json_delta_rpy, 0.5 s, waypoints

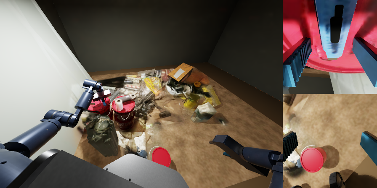R 449 -332 132, 43 5 -90, -40 -89 -24, 74. L 660 614 16, 30 39 -87, -77 64 3, 46. Base. Head 18 42. Camera 146 26 695, 71 23 -66, 31 -95 1

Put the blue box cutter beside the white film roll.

{"right": {"position": {"x": 0.0, "y": 0.1, "z": -0.2}, "rotation": {"roll": 0.0, "pitch": 0.1, "yaw": 0.0}}, "left": {"position": {"x": 0.7, "y": 0.3, "z": -0.6}, "rotation": {"roll": 0.0, "pitch": 0.1, "yaw": -0.1}, "grip": 0.25}, "base": {"forward": -0.1, "left": 0.0, "turn_left": 0.0}, "head": {"pan": -0.1, "tilt": -0.1}}
